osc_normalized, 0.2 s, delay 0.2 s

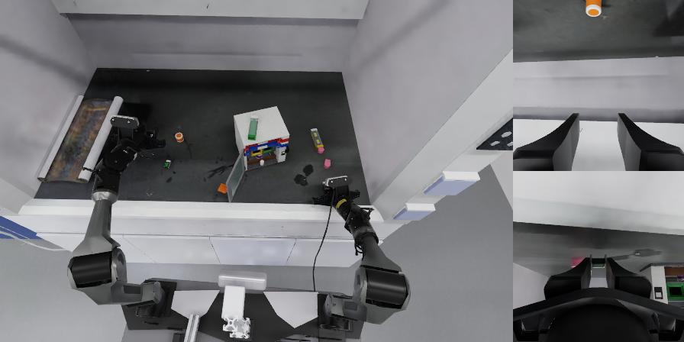R 391 -279 36, 77 19 -60, -24 97 0, 18. L 469 337 226, 91 -10 -41, 10 99 0, 37. Camera -86 -37 940, 51 2 -86, 6 -100 1

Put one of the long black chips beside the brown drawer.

[0.049, 0.180, 0.037, -0.022, -0.019, 0.046, 1.00, 0.000, 0.000, 0.000, 0.000, 0.000, 0.000, 0.12]
